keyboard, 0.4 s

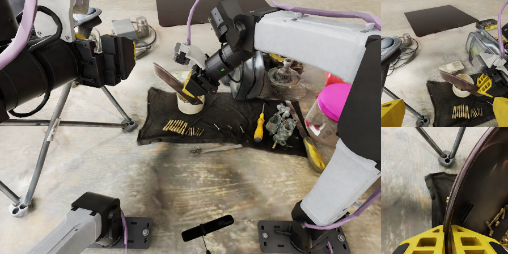R -13 377 421, -70 71 6, 14 5 99, 4. L -147 187 317, 26 32 91, 96 0 -27, 79. Camera 567, -1 79 61, 100 1 0

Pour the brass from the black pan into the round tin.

R> d17 r8 w16 k7 j8 x4
